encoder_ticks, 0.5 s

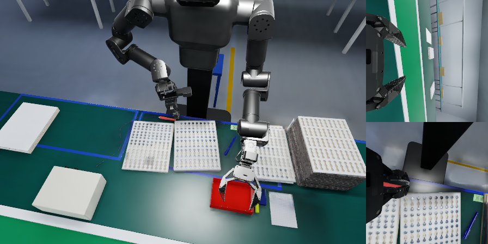R joints 17 -42 62 -125 52 48 51, 61 -94 18, -5 24 -97, 98 20 0, 11. L joints -1 9 -1 -89 5 10 -7, 597 236 192, 96 -13 -26, -14 -99 -2, 95. Camera 861 84 1051, -59 -11 -80, -18 98 0
2239,1565,2748,630,2636,2600,2623,11,2033,2152,2035,1034,2110,2162,1969,95

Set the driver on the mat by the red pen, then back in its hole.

2238,1555,2753,580,2664,2628,2662,6,2033,2152,2035,1034,2110,2162,1969,95
